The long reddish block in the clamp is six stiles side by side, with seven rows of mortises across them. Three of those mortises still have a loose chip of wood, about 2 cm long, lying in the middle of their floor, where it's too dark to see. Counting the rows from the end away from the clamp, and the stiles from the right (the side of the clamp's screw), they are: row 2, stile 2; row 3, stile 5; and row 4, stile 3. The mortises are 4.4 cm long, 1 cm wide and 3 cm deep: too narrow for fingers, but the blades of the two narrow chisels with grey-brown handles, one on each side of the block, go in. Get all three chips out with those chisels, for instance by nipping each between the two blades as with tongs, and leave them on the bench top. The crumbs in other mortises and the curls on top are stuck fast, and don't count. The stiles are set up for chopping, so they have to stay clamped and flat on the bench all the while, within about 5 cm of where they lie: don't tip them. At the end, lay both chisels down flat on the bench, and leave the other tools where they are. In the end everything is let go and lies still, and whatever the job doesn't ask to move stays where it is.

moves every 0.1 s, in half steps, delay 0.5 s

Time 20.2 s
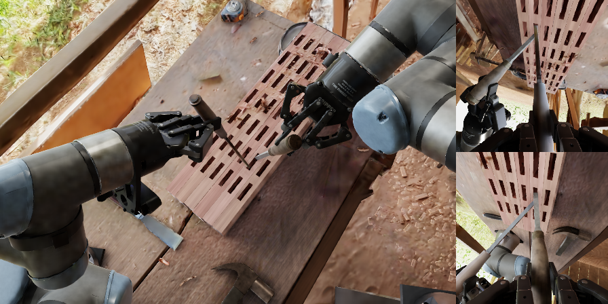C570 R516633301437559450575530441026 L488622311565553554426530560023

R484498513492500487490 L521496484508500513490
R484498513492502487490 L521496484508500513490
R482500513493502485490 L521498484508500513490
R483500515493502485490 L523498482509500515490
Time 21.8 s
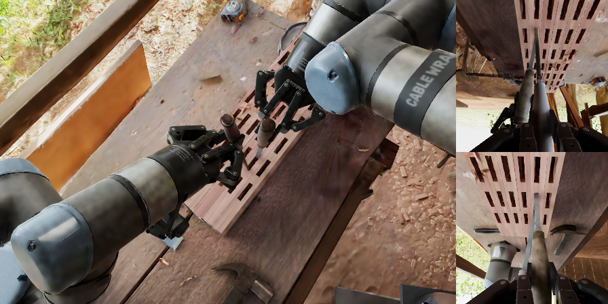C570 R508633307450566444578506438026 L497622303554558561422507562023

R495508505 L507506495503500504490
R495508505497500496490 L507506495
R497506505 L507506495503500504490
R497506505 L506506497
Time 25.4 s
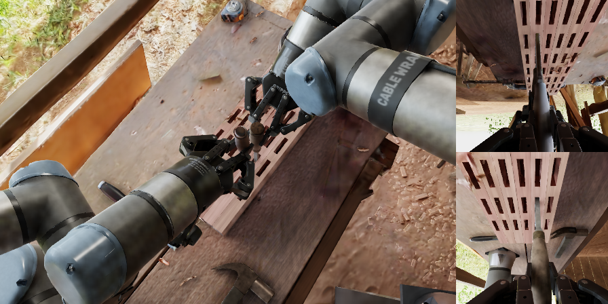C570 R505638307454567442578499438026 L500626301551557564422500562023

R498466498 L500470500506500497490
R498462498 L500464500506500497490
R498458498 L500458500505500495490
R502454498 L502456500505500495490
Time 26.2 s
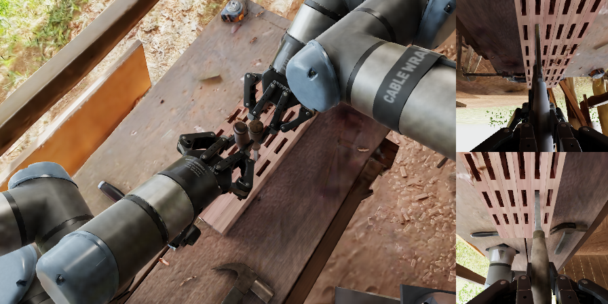C570 R504633306454566441578499438026 L501621302552553567422499562023

R536476485 L536478485506500497490
R540484485 L542486484506500497490
R543490482 L544490484505500495490
R545494481 L546494483505500495490
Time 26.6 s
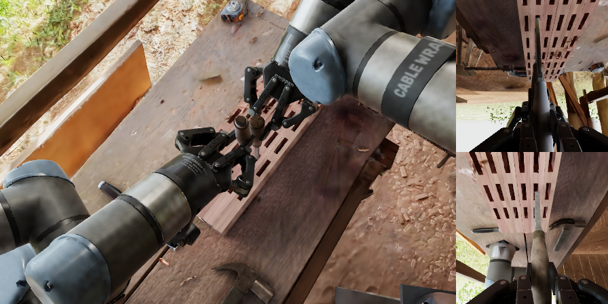C570 R505628306454566441578499438026 L502616301553551568422500562023

R545496481 L546496483505500495490
R545498481 L546498483505500495490
R546500483 L546500483505500495490
R544508484 L544506484505500495490
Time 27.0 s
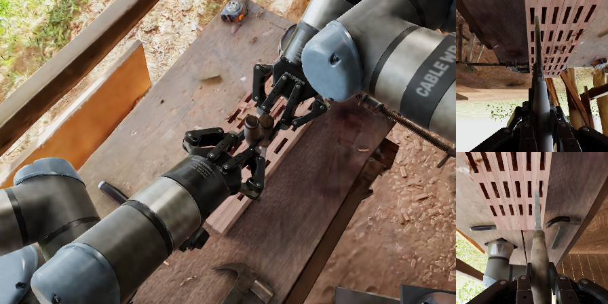C570 R509625304454566441578500438026 L506614299554549569422499562023

R542512484 L542512484506500497490
R536522485 L534520486506500497490
R530528488 L530528488506500497490
R521536492 L521534492505500495490
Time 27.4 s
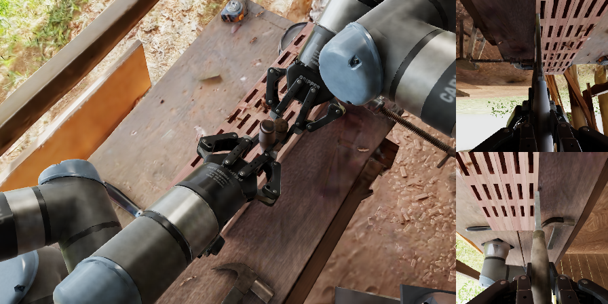C570 R515625302454566441578500438026 L511614297555546570422500562023

R513540494 L515540495505500495490
R508542497 L508544497
R506546497 L504546497504500497490
R502548500 L502548498504500497490
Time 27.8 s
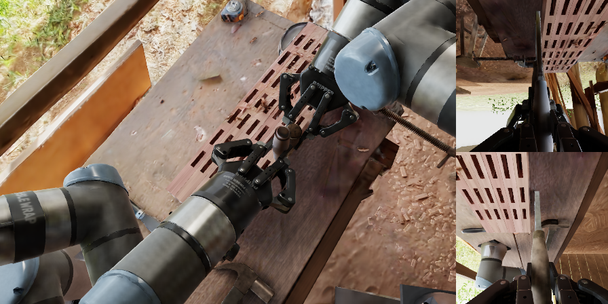C570 R520627300454566441578499438026 L516616296556544571422499562023

R502548500 L500548500506500497490
R500548500 L500548500506500497490
R500548500 L500548500506500497490
R500548500 L500548500506500497490
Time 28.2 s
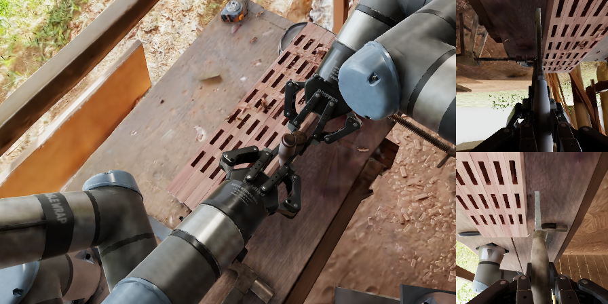C570 R521632299453566441578500438026 L518621295557541571422500562023

R500548500 L500548500
R500548500 L500548500505500495490
R500548500 L500546500505500495490
R505538505 L495536495
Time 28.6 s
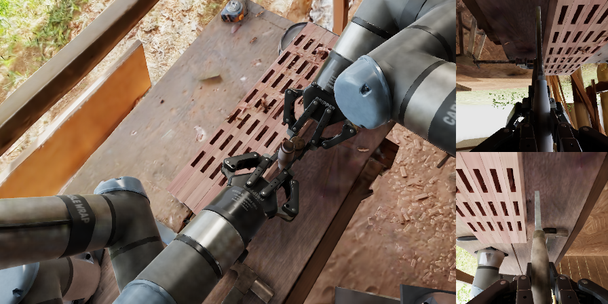C570 R521638299453566441578500438026 L518626295557539572422499562023

R508526509 L492524489
R519474505501500508490 L480478500497500492490
R528426497505500515490 L469434510489500486490
R531386494510498523490 L459396522484500481490
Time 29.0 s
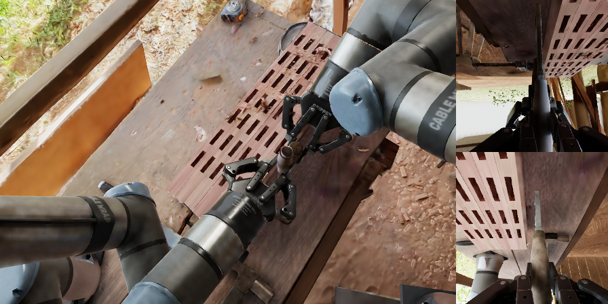C570 R521644299453566441578500438026 L518632295558537573422499562023

R533356492514498530490 L453374531481500475490
R522380500513498526490 L454394535484500479490
R510412508510500523490 L456422537487500482490
R501444516507500517490 L462448535489500486490
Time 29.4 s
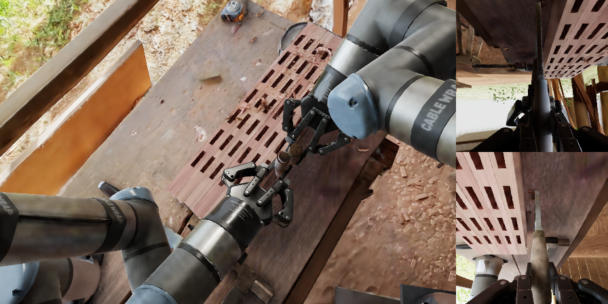C570 R523645300453566441578501438026 L517633295559535573422501562023

R494466521506500513490 L464468535492500489490
R490478524506500511490 L468478536494500491490
R487484527504500509490 L468482536495500493490
R487488527504500509490 L468484536495500493490
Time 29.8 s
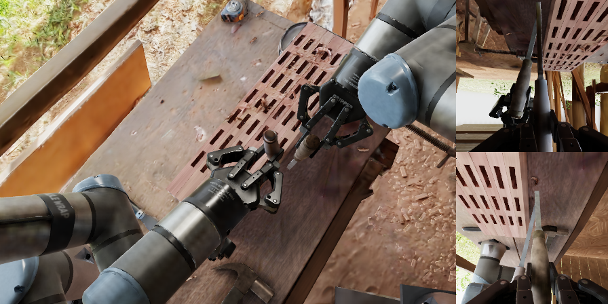C570 R526630299446563444578512439026 L511620298562534571423513562023

R487490527504500509490 L472486534495500493490
R487494527503500508490 L472492534495500493490
R485498527503500508490 L472498534495500495490
R483500528503500508490 L470502536495500495490
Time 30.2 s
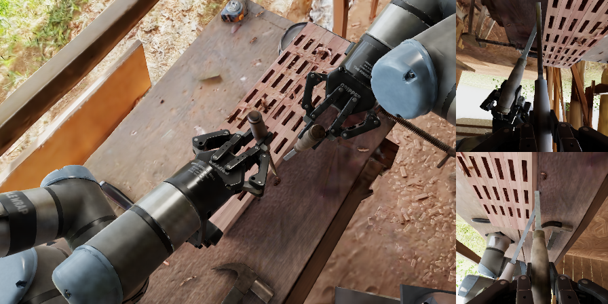C570 R526626302443562446577518439026 L507616303564534569423519561023

R483502530503500508490 L470504538495500495490
R483504530503500508490 L470506538495500495490
R483504530503500508490 L470508538495500495490
R483504530503500508490 L468508538495500495490
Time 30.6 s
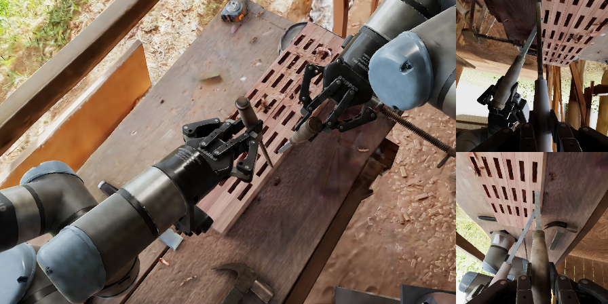C570 R524626305441561447577521440026 L504614307565533569424522561023

R483504530503500508490 L468508538495500495490
R486504525503500506490 L475506531497498494490
R483504528 L475506531
R481504530501500504490 L476506533497500496490
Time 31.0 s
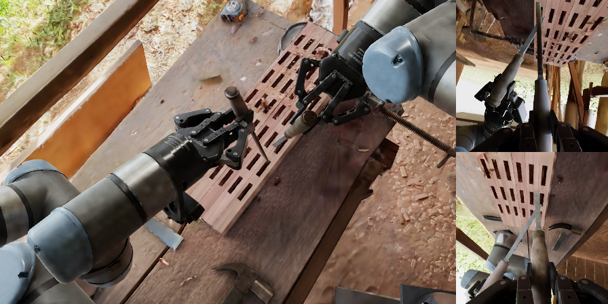C570 R522626308439560447576525440026 L500615312565533568424525561023

R478504533501500504490 L474506535
R476504535 L472506538497500496490
R476504535503500506490 L472506538
R476504535 L472506538
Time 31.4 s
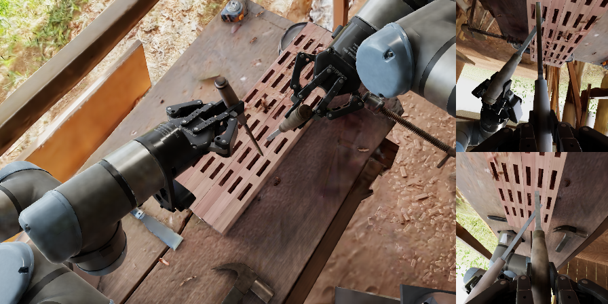C570 R521627311438559448576527440026 L497616315566533568425527560023

R476504535 L474506537497500496490
R479504530 L477506531
R481502528 L479506530
R482502526501500504490 L481506528
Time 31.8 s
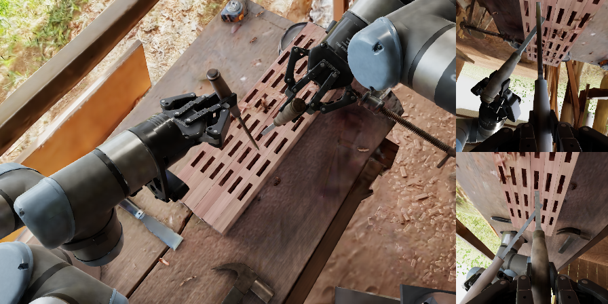C570 R518628315437558448575528441026 L494616320566532567425529560023

R484502523 L482506526498500498490
R484502521 L482506524
R486502521 L484504523
R485502519 L486506521
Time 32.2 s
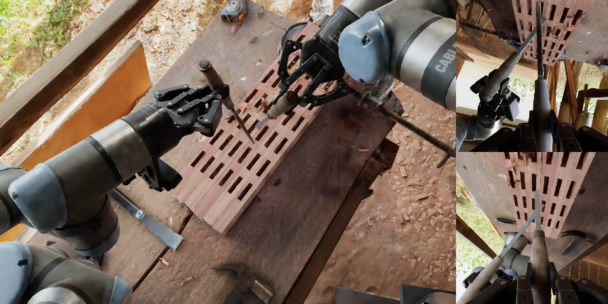C570 R515629319436558449575530441026 L491617324567532567426530559023

R487502519 L487504519498500498490
R489500516500500502490 L487504517
R488500514 L488504514
R490500512 L490504514
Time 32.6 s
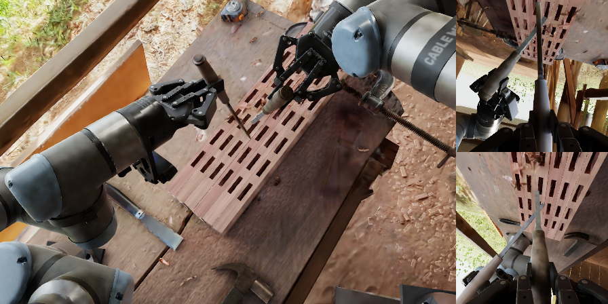C570 R514629321436557449575531441026 L489617327567532567426531559023

R490500512 L490504512
R492500510500500502490 L492504512
R492500510 L492504512498500498490
R492500510 L494504509
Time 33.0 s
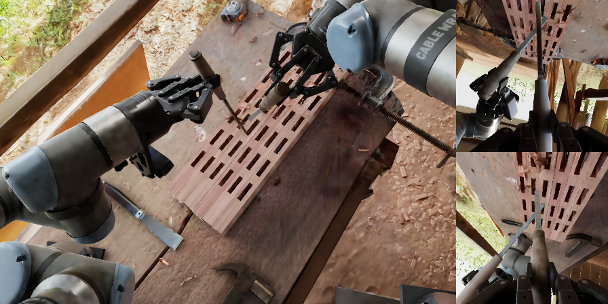C570 R512629323436557449574531441026 L487618329567532567426532559023

R493500507 L494504509
R493500507 L495504507
R493500507500500502490 L495502507
R493498507 L495502507
